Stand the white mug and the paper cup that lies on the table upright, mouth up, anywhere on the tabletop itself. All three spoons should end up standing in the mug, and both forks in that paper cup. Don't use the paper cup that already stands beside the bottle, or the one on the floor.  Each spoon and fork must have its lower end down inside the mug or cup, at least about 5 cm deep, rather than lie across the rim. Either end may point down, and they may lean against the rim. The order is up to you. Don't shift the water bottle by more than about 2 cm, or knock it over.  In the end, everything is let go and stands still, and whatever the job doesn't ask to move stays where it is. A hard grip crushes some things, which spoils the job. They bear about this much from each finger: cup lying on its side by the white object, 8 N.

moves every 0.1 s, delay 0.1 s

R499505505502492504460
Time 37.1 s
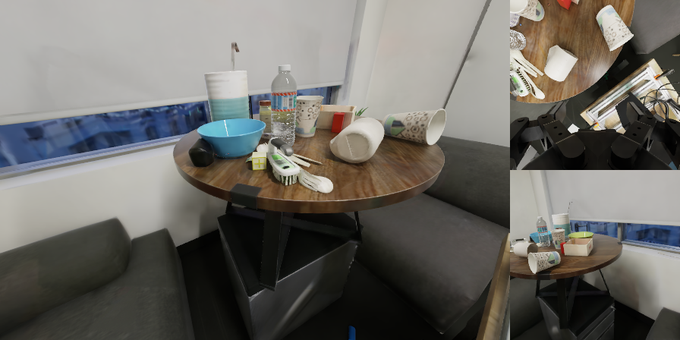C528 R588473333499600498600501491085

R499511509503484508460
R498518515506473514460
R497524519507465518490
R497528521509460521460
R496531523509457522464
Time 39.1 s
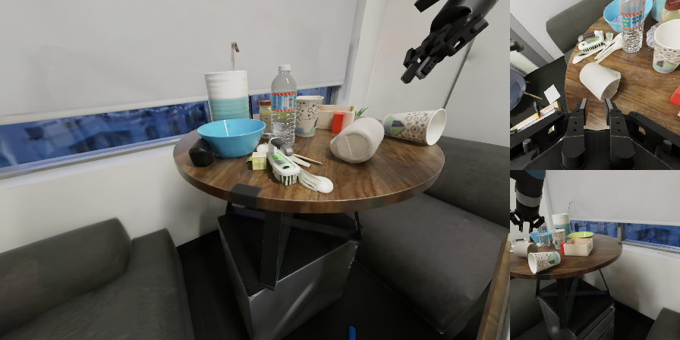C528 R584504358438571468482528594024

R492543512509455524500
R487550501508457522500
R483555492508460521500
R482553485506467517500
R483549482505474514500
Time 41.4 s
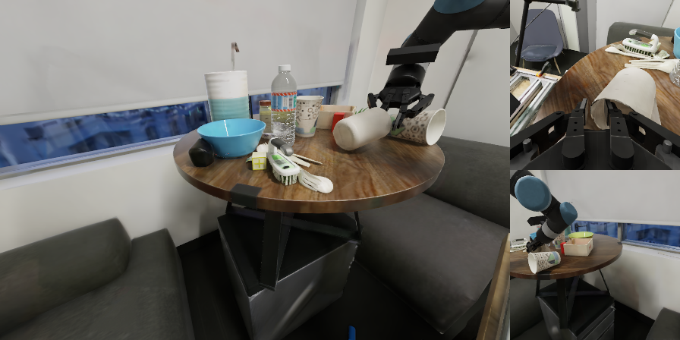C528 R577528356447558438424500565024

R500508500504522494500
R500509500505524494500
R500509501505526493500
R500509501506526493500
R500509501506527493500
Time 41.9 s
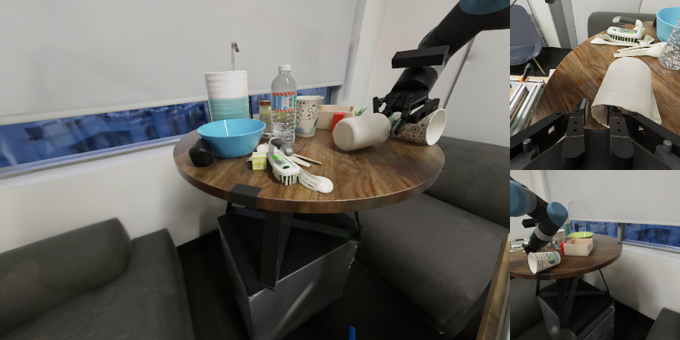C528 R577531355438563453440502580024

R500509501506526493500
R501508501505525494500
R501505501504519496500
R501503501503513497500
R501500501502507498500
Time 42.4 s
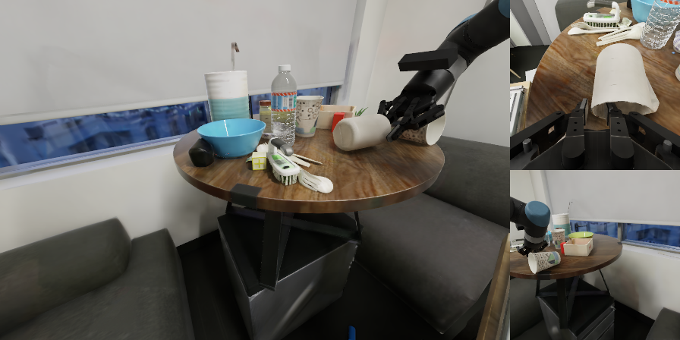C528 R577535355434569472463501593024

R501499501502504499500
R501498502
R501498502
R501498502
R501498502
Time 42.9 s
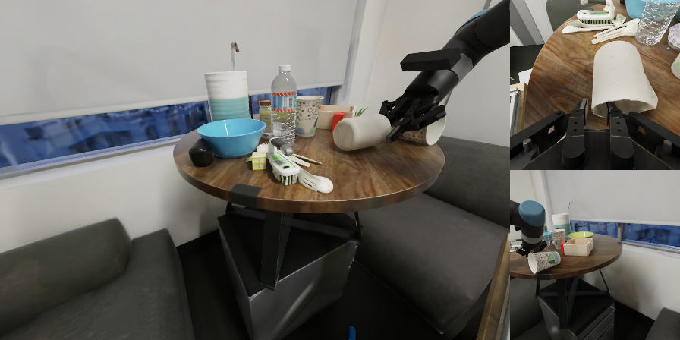C528 R577535355433571477467500595024

R500499501
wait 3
R497501498
R495502496499501500500
R495502496
R496502496
R497502497500501500476
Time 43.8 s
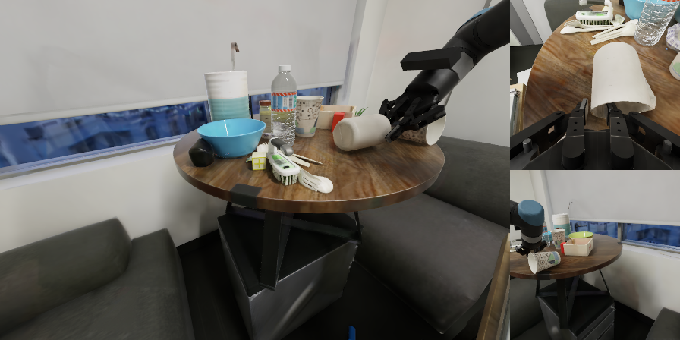C528 R576535355433571477468500595024

R498501497500501500476
R499501498500500500476
hold
R500500500500500500487
R500500500500500500491
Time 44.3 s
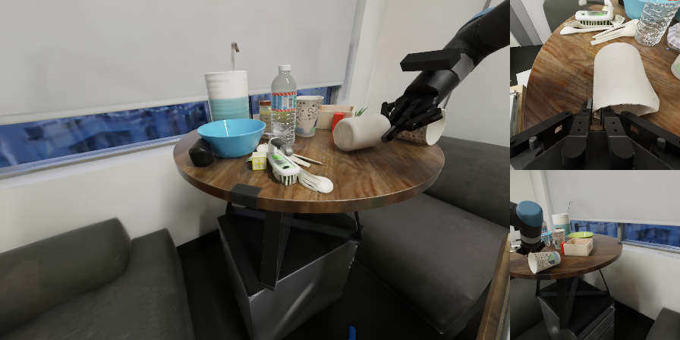C528 R576535354433571478469500595009

R500500500500500500491
R500500500500500500491
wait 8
R501486500502500494491
R501473500504500488491
R501462499507500478491
R502456498510500470491
R502457498513500463491
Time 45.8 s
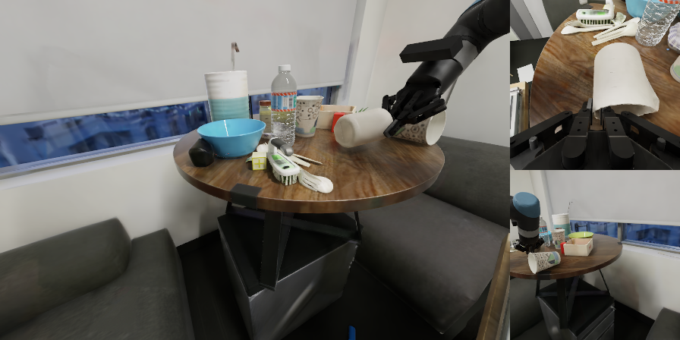C528 R576530354439577479469501595009

R502460498515500460491
R502464498516500458491
R502467498516500458491
R502471498516500457491
R502475499516500457491
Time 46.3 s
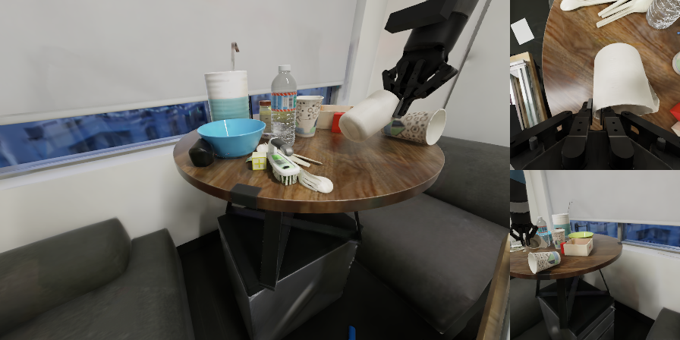C528 R576520352477597490468502595009

R501480499517500457491
R501484498517500458491
R500490498517500458491
R500495497516500458491
R500499497516500457491
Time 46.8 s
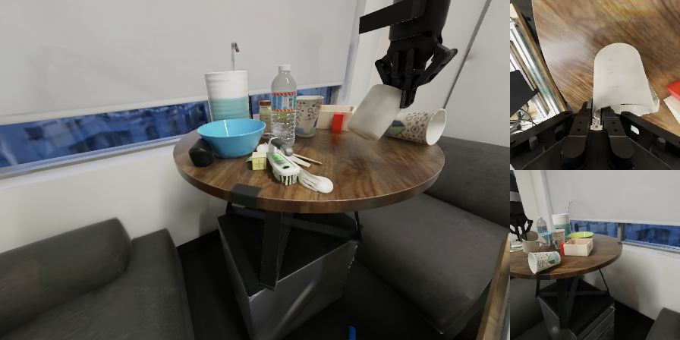C528 R577515350522597505469502595009

R499501497516499457491
R499502497514499461491
R498502498513499466491
R498502500509499476491
R498501501506499485491
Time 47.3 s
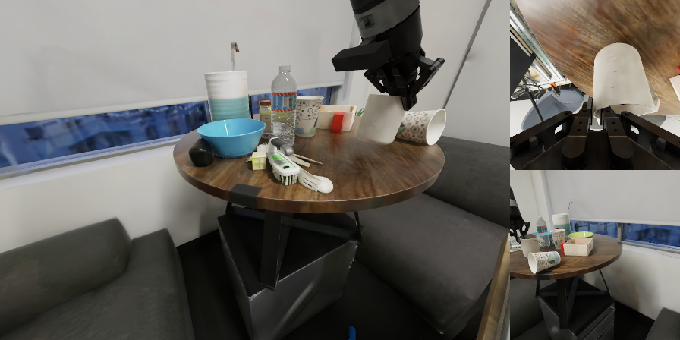C528 R578516348559578518469501595009

R498501502504499492491
R498500502502500496491
R499500502
R499500502
hold
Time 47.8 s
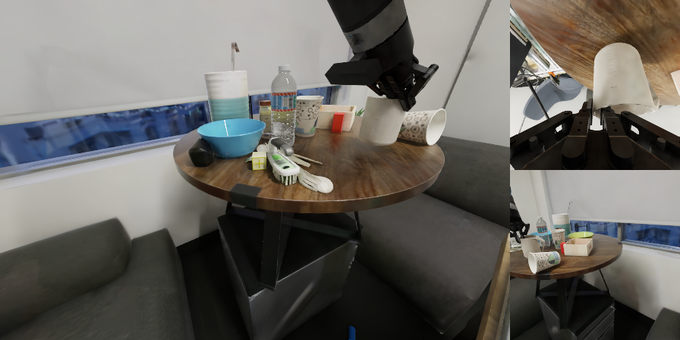C528 R578516348567571522469500595009

hold
hold
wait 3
R499506500
R498512500
R498515500
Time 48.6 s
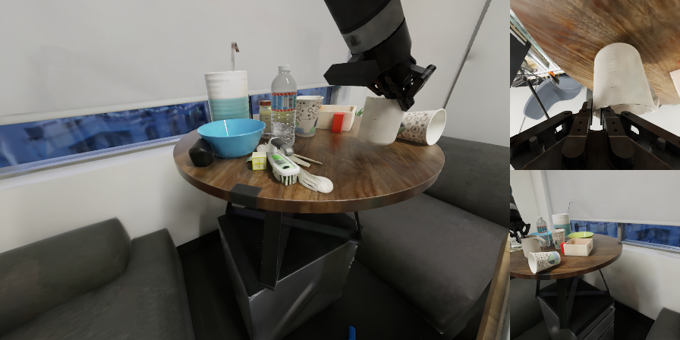C528 R577516349567571522469500595009

R499516499
R500513499
R500509498
R501506498500500500515
R501504498500500500515
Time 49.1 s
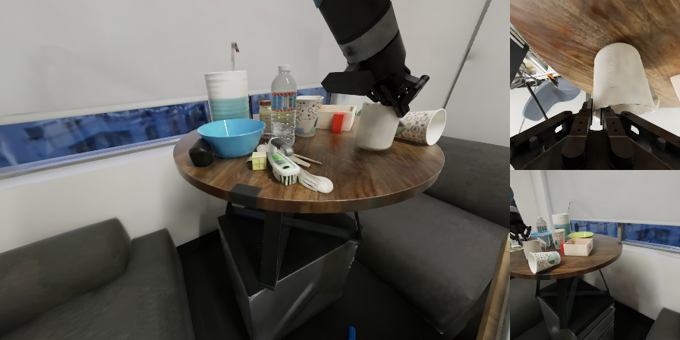C528 R577520349567571522469500595009

R501503498500500500515
R501502498500500499515
R501502498500500499509
R501501498
hold
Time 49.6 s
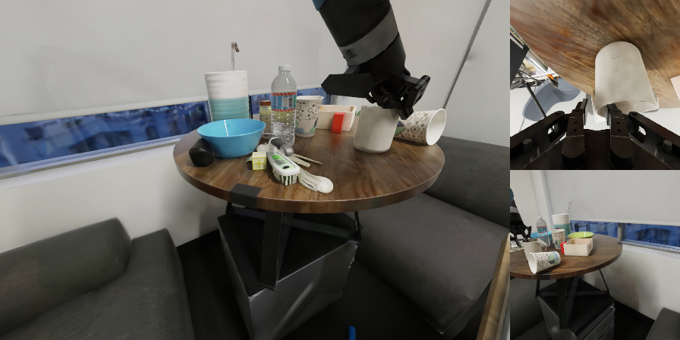C528 R577520349567571522469500595024

hold
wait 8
R494487499
R489474497
R486462496500499501500
R483453495
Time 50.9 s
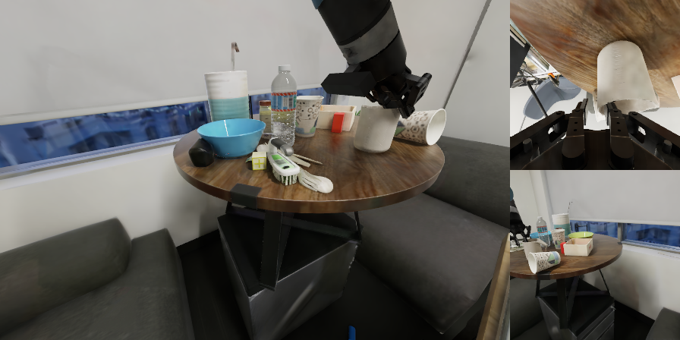C528 R576518348568570522469501595024

R493456496502497507513
R503461498503496511513
R526472501506492521513
R546482504508488530513
R563490507511485537500
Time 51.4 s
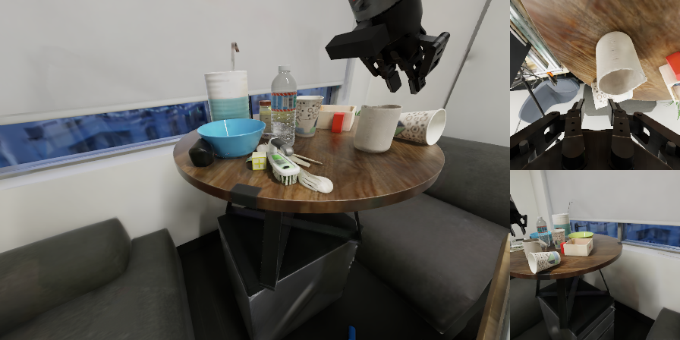C528 R576507348560575526466496594035

R574494508513483542500
R578497509515481544500
R580498510516480545500
R573501512516481543500
R566504514517482541500
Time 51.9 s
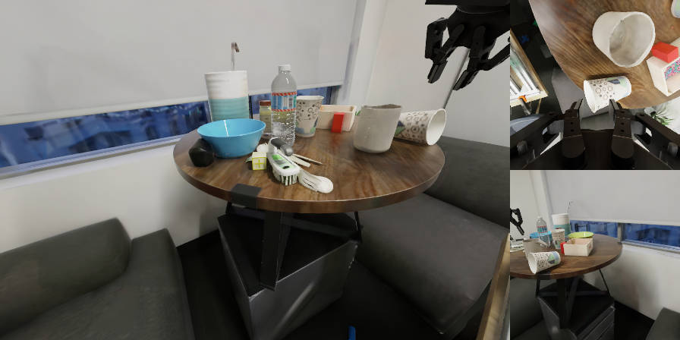C528 R598506350517590540459470586037

R547510518515485534500
R531515521514488528500
R515520523511491521500
R504525523508494516500
R499520518505496510500
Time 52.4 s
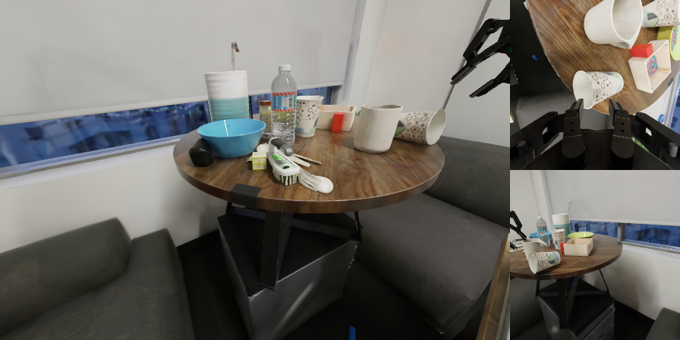C528 R611510355480584551462445574037

R498515512503498506500
R498509506502499503500
R499505503
R499502501
hold
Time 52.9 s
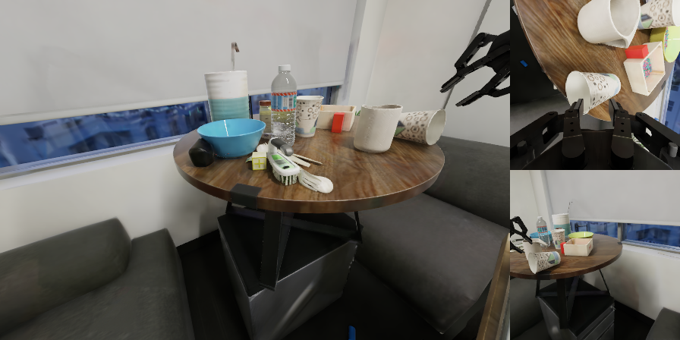C528 R611514358473580553464440571037

hold
hold
hold
hold
R497509506501500501500
R494518513503500502500
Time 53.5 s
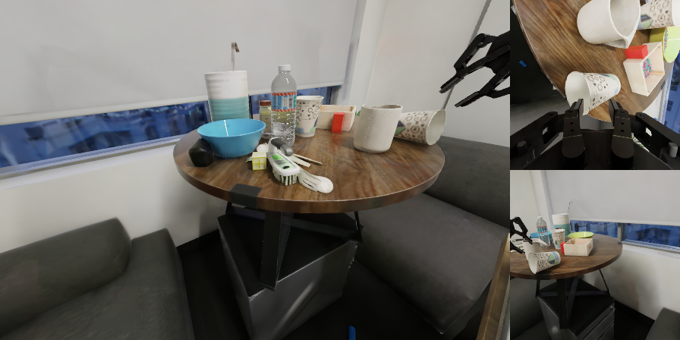C528 R611515359473580554464440571037

R491526519504500503500
R488531522505500503500
R488527521505500503500
R488522519505500502500
R487506521506500503500
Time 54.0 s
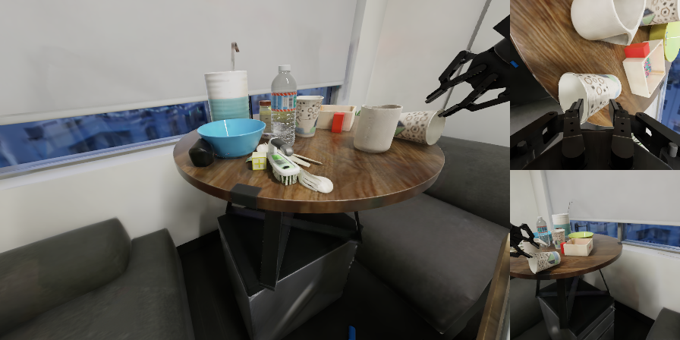C528 R609522364471577557465436569037

R486491523506500503500
R484480528508500504483
R482472533509499504483
R483474533508499504483
R483478532506499503490
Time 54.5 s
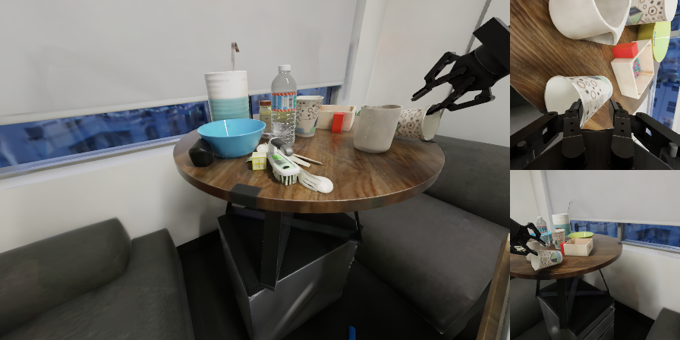C528 R605520371469572562468430564032

R488485524504500502493
R492491517
R495495510501500500480
R498497506501500500480
R499498504501500500480
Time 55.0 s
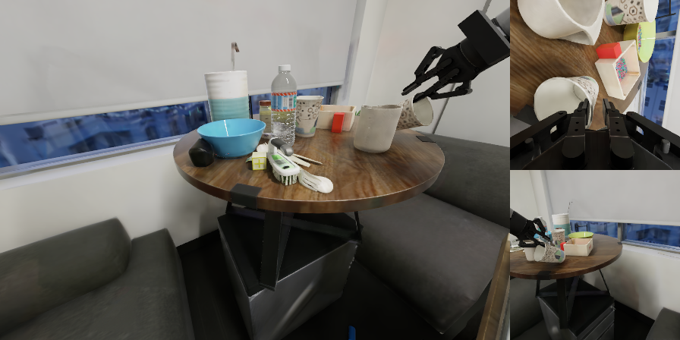C528 R601516377467569565469427561020

R500498503
R500498502500500500491
R500499501500500500495
R500499501500500500495
R500500500500500500495
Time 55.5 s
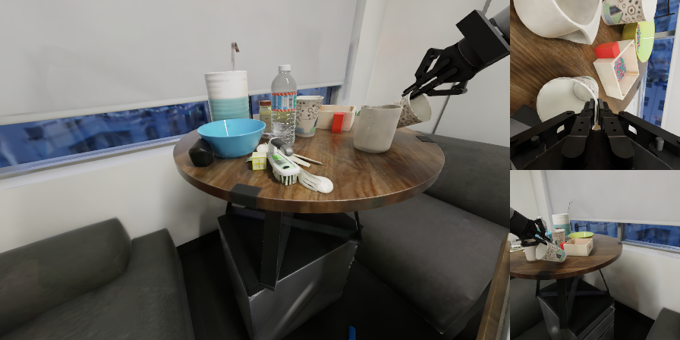C528 R601515378467568565469427561005

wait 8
R499490500497500498495
R498481501494500497495
R494474506487500493495
R491470511481500490495
R486473516475500487495
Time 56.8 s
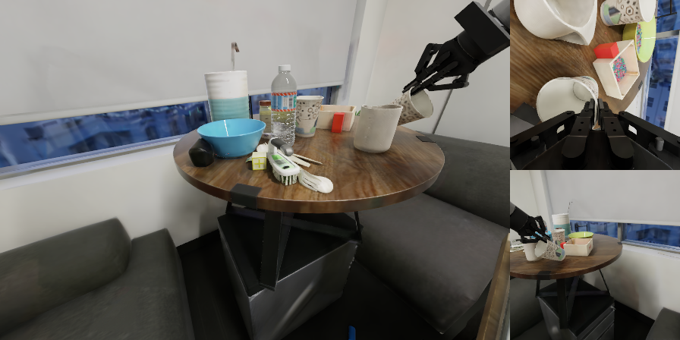C528 R601512379469572561468431565005

R482476520470500484495
R478483522467499483495
R476489524466499482495
R475498525465499481495
R474505526464499481495
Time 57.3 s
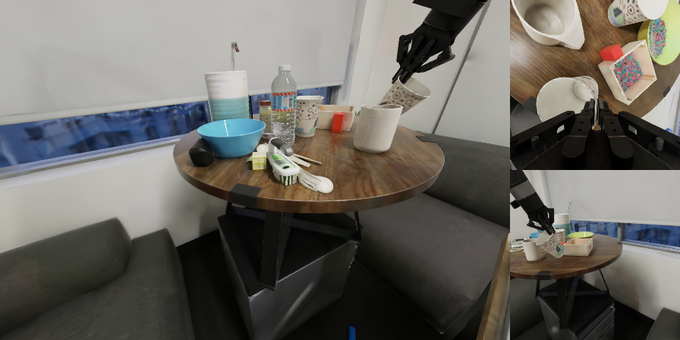C528 R596507385481591536459460582005

R474514527464500481495
R474520527465500481495
R477521524469500483495
R479520521473500485495
R485515515481500490495
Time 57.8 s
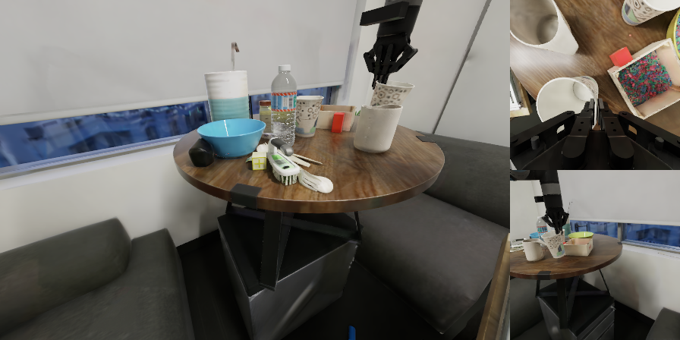C528 R589511393499600500455499589005

R490510510488500493495
R494506505493500496495
R497503503497500498495
R498502502
hold
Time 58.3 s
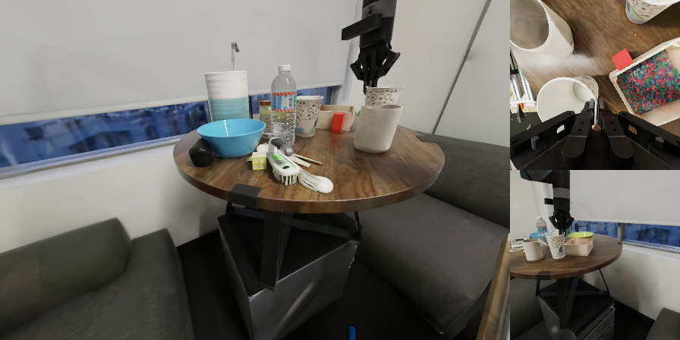C528 R586514396506599487456514588005

hold
hold
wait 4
R501505499
R501511500
R501514499
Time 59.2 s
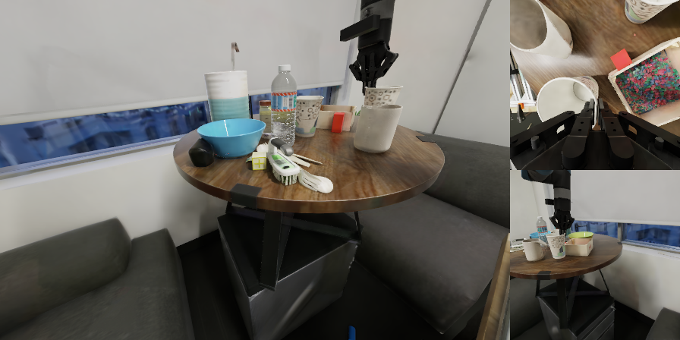C528 R585514396507599487456515588005

R501516499
R501513499
R501509499
R501506499499500500519
R501504498499500500519
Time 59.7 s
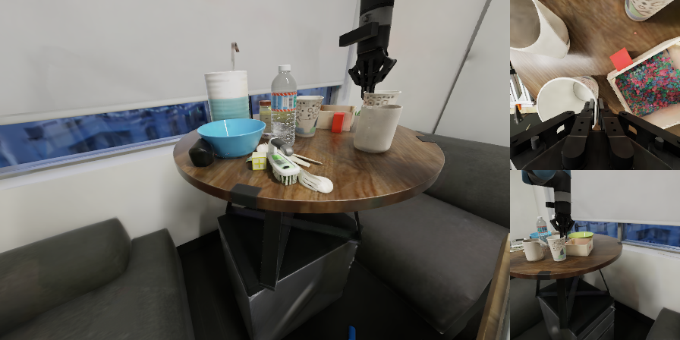C528 R585517396507599487456514588005

R501503498499500500519
R501502498499500500519
R501502498499500500512
R501502499
hold
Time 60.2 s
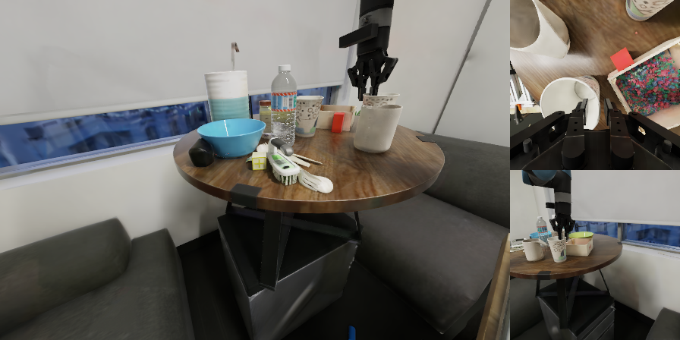C528 R585518396507599487456515588024

hold
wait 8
R499486501
R499473502
R497459502
R496448503
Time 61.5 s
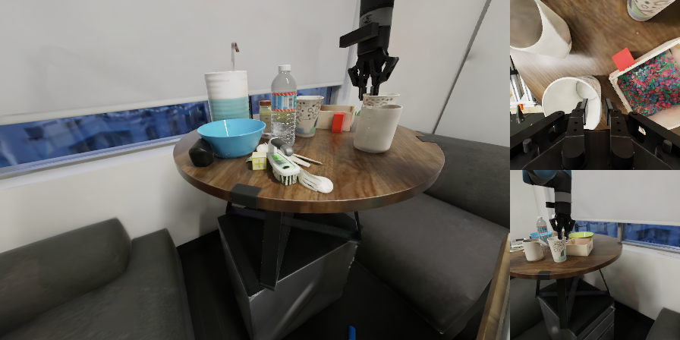C528 R586517396507599486456516588024

R491451497501504501494
R485458491502508502494
R472473476502517503494
R460487463502525505490
R447499449502534506500
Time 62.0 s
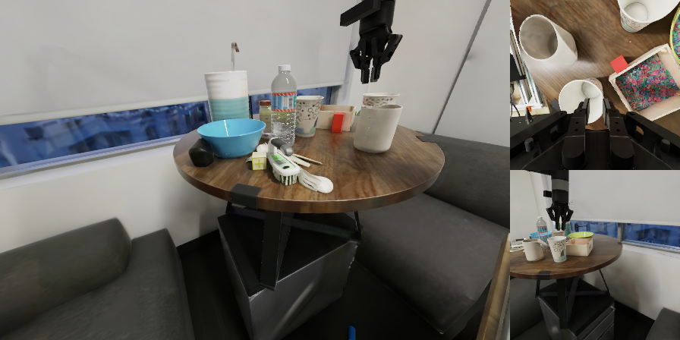C528 R582505394504599486461515591019

R438507438502541508500
R432513431503545508500
R428516427503547509500
R427521425503548509500
R427525424502549510500
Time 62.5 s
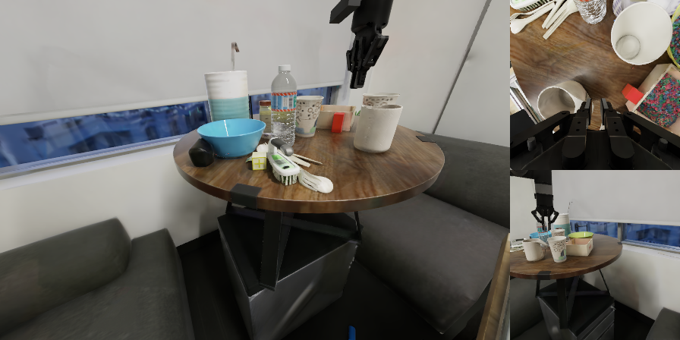C528 R564508376492599489501511599014

R429534425502548510500
R430541426502547509500
R437547433502542508500
R443549439502538508500
R454545450501531507500
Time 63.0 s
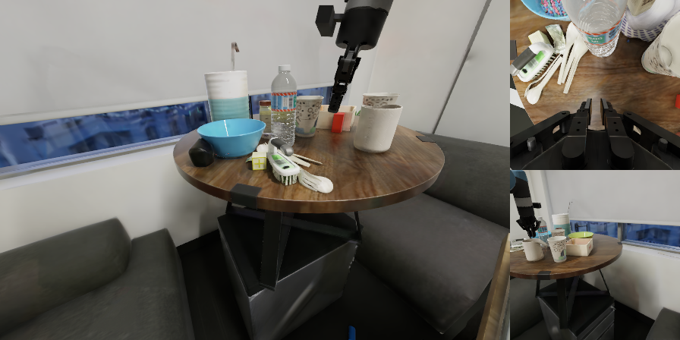C528 R542519355480598499547511587014

R463539459501525505500
R475527471501517504500
R485517482500510502500
R492510490500506501500
R496505495
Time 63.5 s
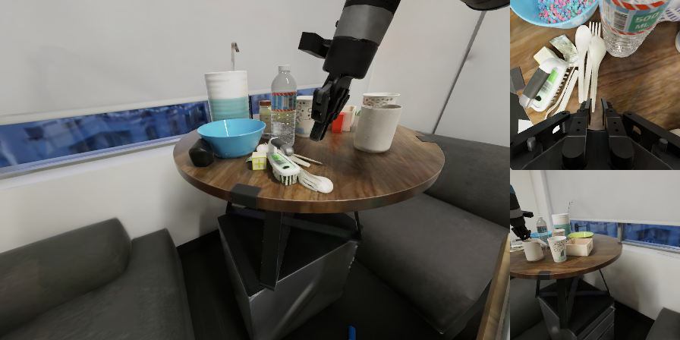C528 R532529344475597505566513574014

R498503497
R499501498
hold
hold
hold
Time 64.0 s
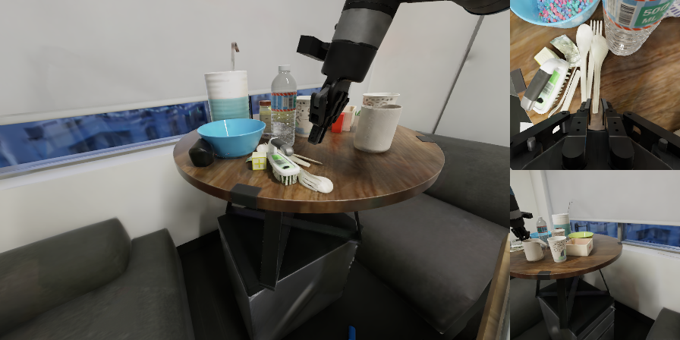C528 R531530343475597506568514572014

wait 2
R498509501500499500505
R495519502501498500505
R494525502501498500505
R493528502501498500505
R494524501
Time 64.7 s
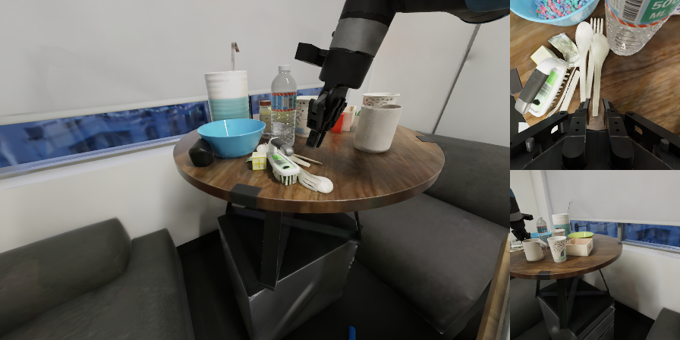C528 R530534343475597506567513573018

R495520501
R496514501
R497510501
R498506500
R499504500
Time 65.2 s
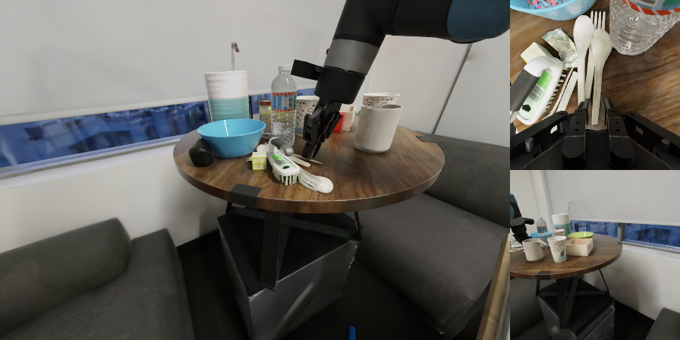C528 R529539343475597506567513574019

R499502500500500500481
R500501501500501500481
R500500501500501500481
R500500501
R500500500500500500491
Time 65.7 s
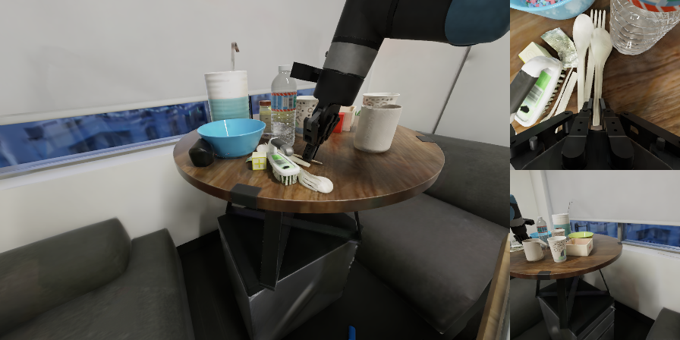C528 R529540343475597506567513573008

R500497499499500500493
R500498499499500500494
R500498499499500500494
R500498500
R500498500500500500495
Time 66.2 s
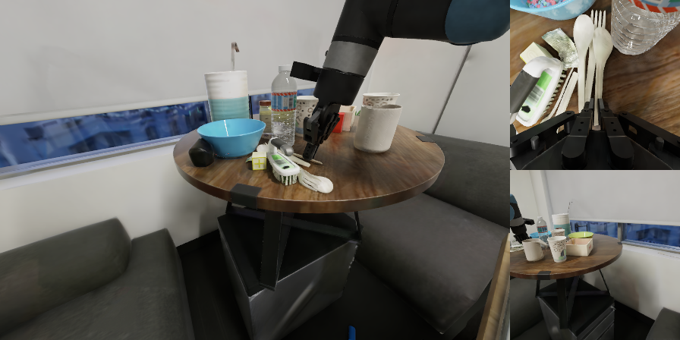C528 R529540343475597506567513573005

R501498500500500500495
R501498500500500500495
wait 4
R505496495501500501495
R510493490503500503495
R518493487505500500495
R523494487507500497495
R526496489509500494495
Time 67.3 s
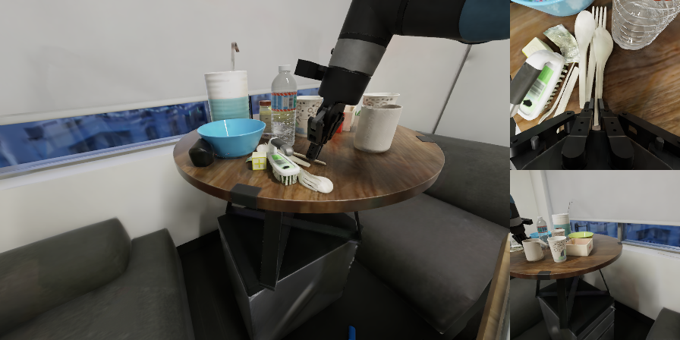C528 R531539341474596508567512573005

R528498491510500491495
R521498494508500493516
R515498496506500495516
R508498498503500497516
R504497499502500499516
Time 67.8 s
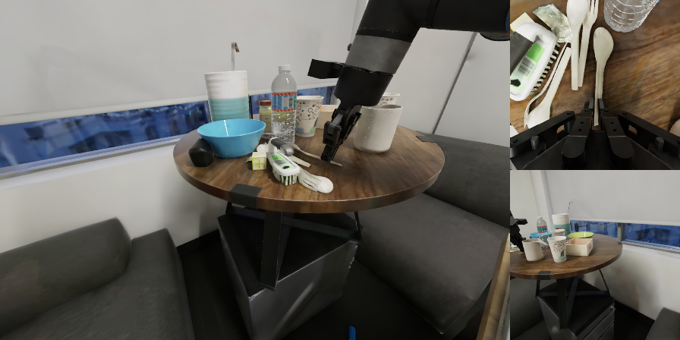C528 R538539339481597515567501574009

R502497500501500499509
R501497500
R500497500
hold
hold
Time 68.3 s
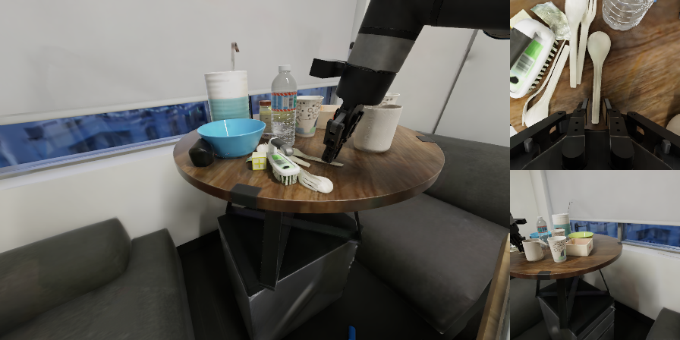C528 R538539339482597516567500574021

hold
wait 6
R498504503500502501500
R496507505501505502500
R496508504501505502500
R497507503501504502500
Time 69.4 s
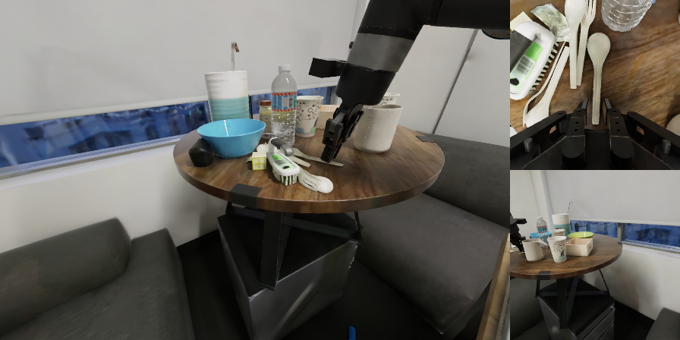C528 R538539339482597517568500573021

R499506502
R500505501
R501505499
R501505499
R502505498
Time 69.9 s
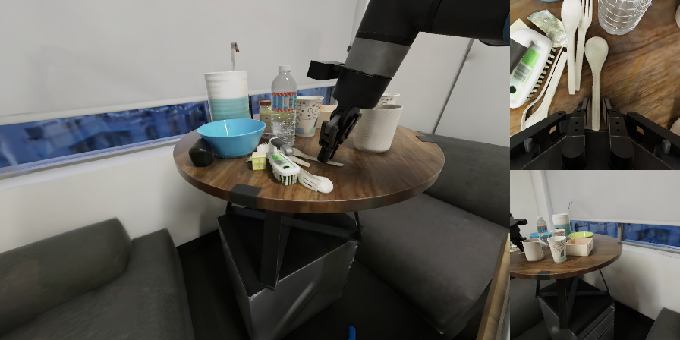C528 R537540340481596519570500571021

R502504498
R502503498
R501502499
R501501500500500499479
R500500500500500499479
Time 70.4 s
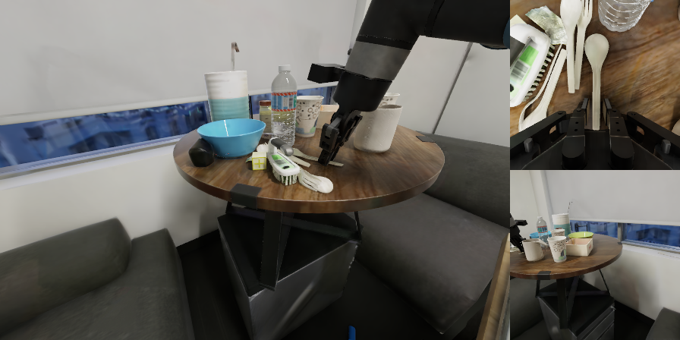C528 R537541340481596518570500571021

R500500500500500499479
hold
R501497499499500500489
R501497499499500500489
R501497499499500500489
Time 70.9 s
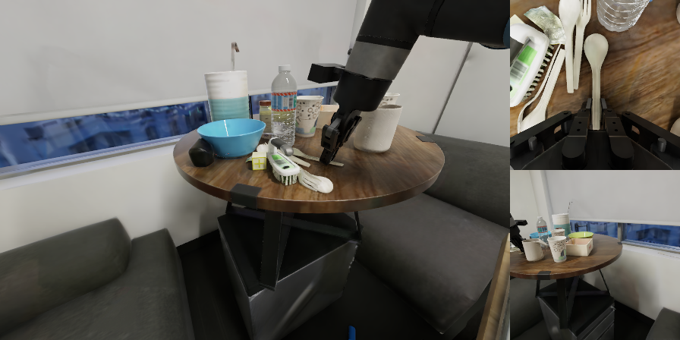C528 R538541340482596519571500571011

R501498500
R501498500
R500498501
R500498501
R504484497
